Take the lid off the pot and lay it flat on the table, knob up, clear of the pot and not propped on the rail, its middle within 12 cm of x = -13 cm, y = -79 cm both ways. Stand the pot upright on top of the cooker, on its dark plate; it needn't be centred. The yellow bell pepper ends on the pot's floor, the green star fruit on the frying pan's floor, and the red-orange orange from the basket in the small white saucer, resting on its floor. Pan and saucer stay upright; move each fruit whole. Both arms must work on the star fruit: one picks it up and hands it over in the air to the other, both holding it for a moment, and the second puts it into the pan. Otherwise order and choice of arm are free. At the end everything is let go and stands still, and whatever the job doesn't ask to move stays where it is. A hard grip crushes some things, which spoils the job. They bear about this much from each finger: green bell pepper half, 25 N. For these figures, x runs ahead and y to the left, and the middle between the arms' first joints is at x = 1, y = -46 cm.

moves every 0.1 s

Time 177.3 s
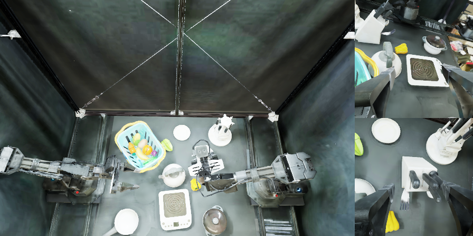C563 R534762333504571570596477518068 L463758305596526496504469405068

R503496486495492498500 L497507518507496507500
R505492471490484496500 L494514537514493515500
R508496455485474493500 L491517559518491525500
R509505445482468490500 L490516569519491532500
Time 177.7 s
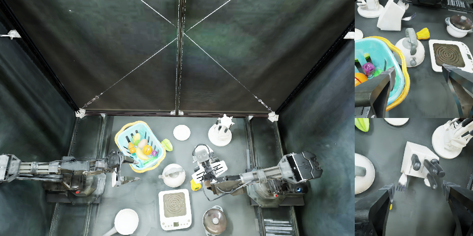C563 R537762323496580560587473541068 L460766319587548509516490402068

R511514441482466487493 L489518570511494537500
R511518440482465486493 L489520568506497540500
R512520440483465487491 L491523563498503541500
R512520440483465487494 L493527558492508540500
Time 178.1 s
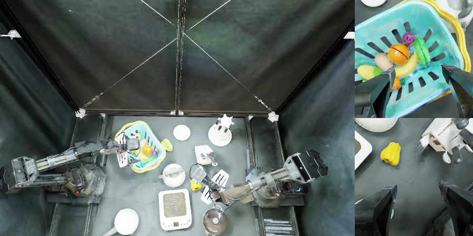C563 R541769303491592539555472579060 L455777342551585513517504402068

R512521438483464487493 L501533546492507528500
R513521438483464487495 L508538535494505517500
R513523436482464488493 L510522520497503506500
R514525435482464488494 L507505510
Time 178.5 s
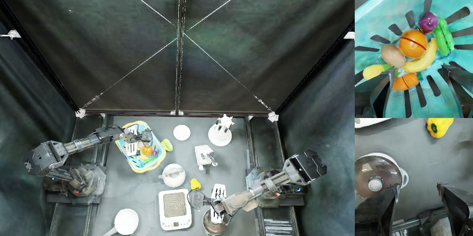C563 R545777281494599516509485598053 L455790353531595502511499401068

R513524437484469490494 L505494506
R513522440487474492500 L505492504502500497500
R508513461492485496500 L505492504502500498500
R503505479495494499500 L505491504502500498500
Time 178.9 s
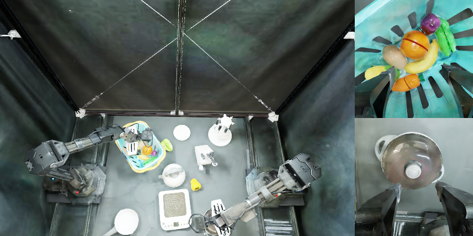C563 R550784265501600503480497598050 L456790354531595503511499401068

R498499491497499501500 L503493502
R497498495 L502495501
R498498496 L501496501
R498498496 L501497500
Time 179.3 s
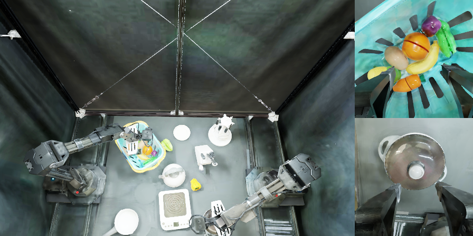C563 R550784264501600502480498598050 L456789354532595503511500401068

R498498497 L501497500
R498498498
R498498498
R499499499
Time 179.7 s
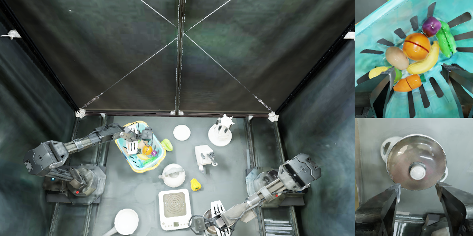C563 R549784264500600501480499598050 L456788354533594504511500401068

hold
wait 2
R499512500 L508515499
R497526501 L516529498
R500530502 L518541496
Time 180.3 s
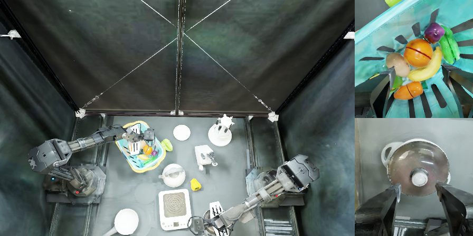C563 R548788263499600500479500598050 L460793355534594505511501401068

R502527503 L515545496
R503516503 L509540496
R503509503 L504533496
R503505503500501499494 L500521495
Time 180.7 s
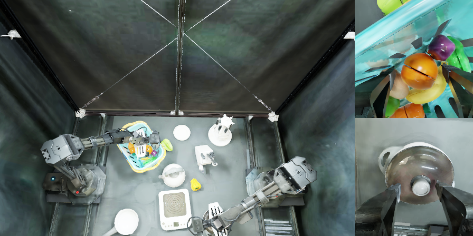C563 R548792262499600500479500598049 L465803355534594505512501401068

R504505504500501499494 L497514495
R504504504501501499488 L495509494498502502500
R504503503501500498488 L494508494498502502500
R503502502501500499488 L494508495499501502494
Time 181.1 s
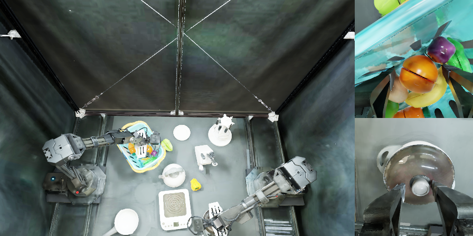C563 R548793263500600500480500598036 L466804355534594505511501401067

R502502502500500499488 L494508496499501502494
R501501501500500500488 L495506497499501502488
R500501501500500500488 L497504498499501501488
R500500500500500500488 L498503498499500501488
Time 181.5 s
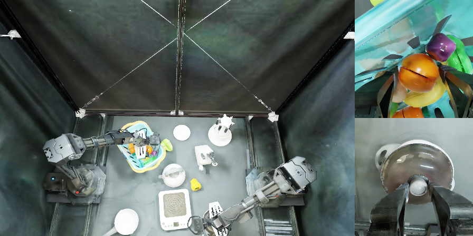C563 R549793263500600500480500598027 L465805354534594504510500401058

R500500500500500500494 L498503499500500501488
R500500500500500500494 L498503499500500501488
R500500500500500500494 L498502499499500501494
R500500500500500500504 L499502499500500500494
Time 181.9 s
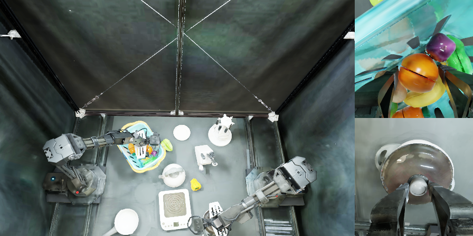C563 R549793263500600500480500598027 L465805354534594504510500401057

L499502499500500500494
L498502499499500501504
L498502499
L499502499
L499502499
L499502499
R500497500 L494490499
R500493500 L490477499
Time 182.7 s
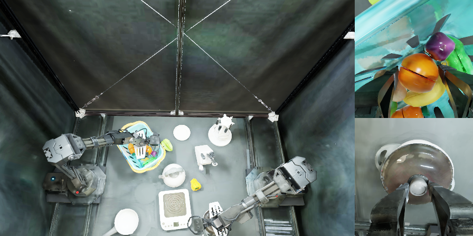C563 R549793263500600500480500598027 L464805353532595503509500400057

R500483500 L485455499
R500474499 L483437502501498498500
R514460500 L485422505502497498500
R530451503499501502500 L490413507502497499500
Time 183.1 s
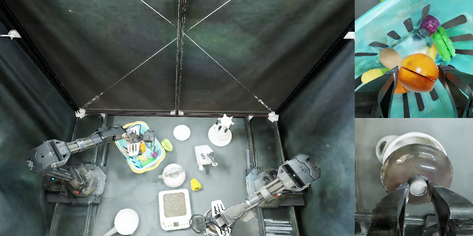C563 R552785265501600501481499598027 L457786351529596501510498401057

R551454505499499502500 L517424519502497501500
R565463506499496500500 L541438529501498502500
R567493506500494500500 L562463537501498502500
R563519507500493500500 L571481539500499503500
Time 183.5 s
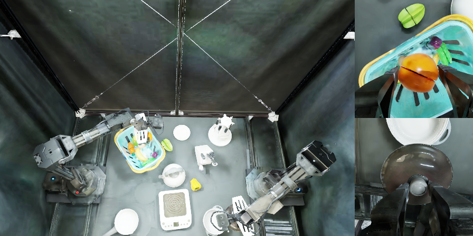C563 R573776267500600500477500597027 L470770362524597501514497401057

R543548505500497500500 L575498539500499503500
R524565503500502500500 L574509539501499502500
R509568501500505500500 L570520537501499502500
R504563500501504500500 L567527535501498502500
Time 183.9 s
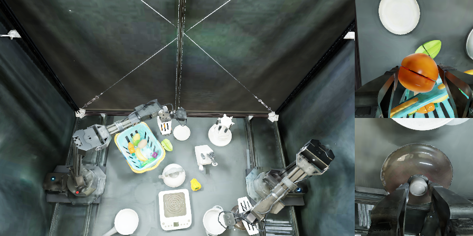C563 R581794268500600499478501598027 L491777373518598499515496401057

R502545500 L561535531501498502500
R502529500 L556540528501498502500
R502514500 L542545520502498501500
R502507500 L529546514502499500500
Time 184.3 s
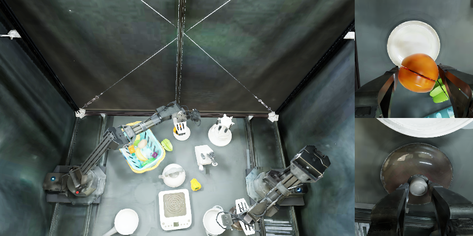C563 R581806268499600499480501598027 L508801383509600497518496402057

R502503500 L519529508502500497500
R503503500 L512513505503499496500
R503503500 L508504504503499497500
R502502500 L505503503
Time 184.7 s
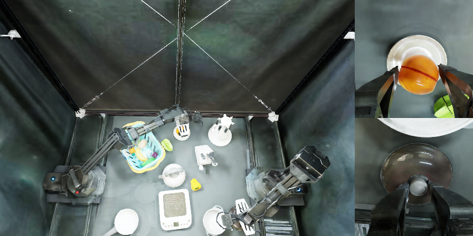C563 R582806268499600500480500598027 L512806384512599499519497402058

L502501502
L501501503
L500501503
L501500503
L501500503
L501500503
L501500503
L501500503
L500500503
L500500503
L501500503
L501500503
L501499503
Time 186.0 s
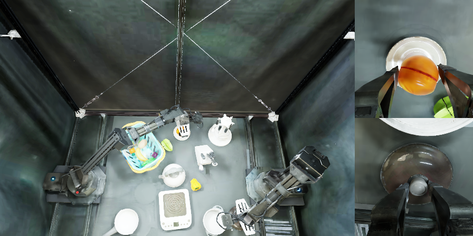C563 R582806268500600500480500598027 L512807384512599499518497402057

R500500500500501500516 L500500503501500499514
R500499500500501500516 L500499503500500499511
R499489500500500500511 L500484503501500499506
R500479500 L500466504501499497500
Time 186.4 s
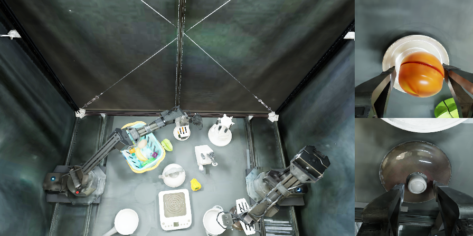C563 R583805269501600501480499598040 L511810383509600498518496402067

R492461499499494501500 L500447506506498497500
R485449499498489501500 L501430508511498496500
R462452503498488501496 L499412501519497496500
R441460508499491501500 L497406490523497498500
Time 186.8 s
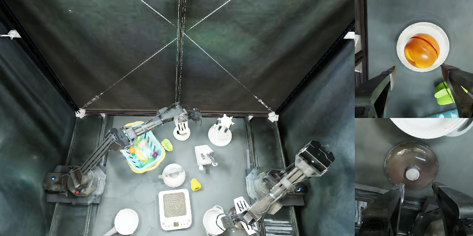C563 R576791270501600501466499594039 L508794385506599510523509403067

R425480512499491501494 L486418465523502504500
R419495514499490501494 L474434448522505509500
R422505513499489501494 L466448439522508510500
R426508512499489502500 L462455438522509510500
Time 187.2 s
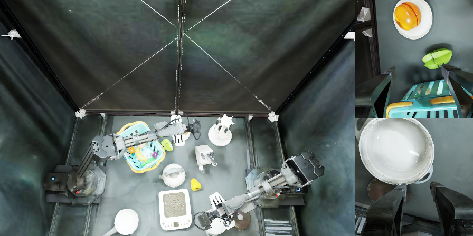C563 R551790274502600501453500588033 L499777368494594535514535407067

R452504506499494502500 L460460439523512508500
R475498502499498502500 L459462440525515507500
R489495499 L459464441526519504500
R493495499 L460466441526523501500
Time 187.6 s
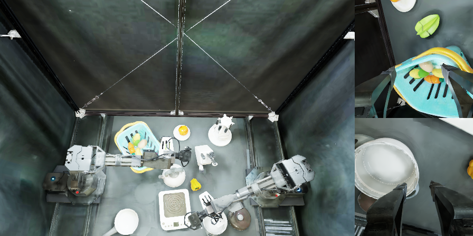C563 R543792276502600501450500586033 L485767345494579561492561421067

R494495499 L461467441526527497500
R494494500 L461468441526531495500
R496496500 L464470442524535491500
R497496500 L465472443522538488500
